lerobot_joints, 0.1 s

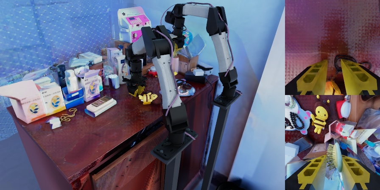R joints -8 117 117 -85 0 -86, 404 -302 171, 10 -2 -100, 97 -20 10, 29. L joints -23 123 90 -57 0 -22, 370 86 12, 0 0 -100, -1 -100 0, 31. Camera -322 770 564, 60 -63 -50, -73 -69 0
{"right_j1.pos": -8.2, "right_j2.pos": 117.2, "right_j3.pos": 117.4, "right_j4.pos": -84.5, "right_j5.pos": 0.5, "right_j6.pos": -86.5, "right_grip.pos": 31, "left_j1.pos": -22.8, "left_j2.pos": 123.2, "left_j3.pos": 90.1, "left_j4.pos": -57.2, "left_j5.pos": 0.0, "left_j6.pos": -22.0, "left_grip.pos": 32}

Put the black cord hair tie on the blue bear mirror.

{"right_j1.pos": -8.1, "right_j2.pos": 119.3, "right_j3.pos": 117.9, "right_j4.pos": -85.5, "right_j5.pos": -0.3, "right_j6.pos": -86.8, "right_grip.pos": 19, "left_j1.pos": -23.0, "left_j2.pos": 123.3, "left_j3.pos": 87.4, "left_j4.pos": -54.7, "left_j5.pos": 0.4, "left_j6.pos": -22.8, "left_grip.pos": 31}
